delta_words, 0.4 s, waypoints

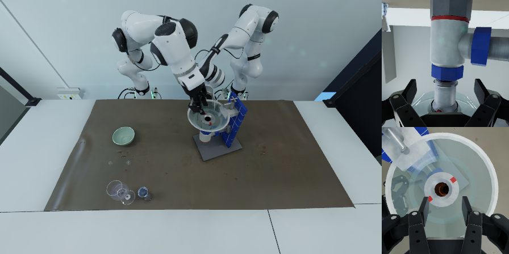R 68 506 471, 41 91 -7, -33 8 -94, 50. L 96 667 530, -5 12 -99, 100 4 -4, 87. Camera 878, 2 81 59, 100 -2 0

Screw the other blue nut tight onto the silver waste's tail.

R right 28 down 39 away 4 tipnear 3 cw 5 tipleft 6 open 1 L right 2 down 2 near 33 tipaway 1 cw 2 tipright 3 close 1
